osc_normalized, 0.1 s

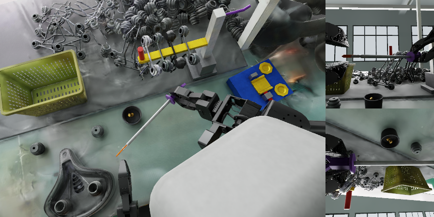R 386 -52 203, 65 58 -50, 43 26 86, 23. L 216 165 205, 99 -16 7, 8 2 -100, 28. Camera 152 58 894, 27 -9 -96, -30 -95 0

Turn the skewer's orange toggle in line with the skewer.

[0.011, -0.006, 0.012, 0.003, -0.004, -0.001, 1.00, 0.006, -0.002, 0.009, -0.289, 0.037, -0.016, 0.27]
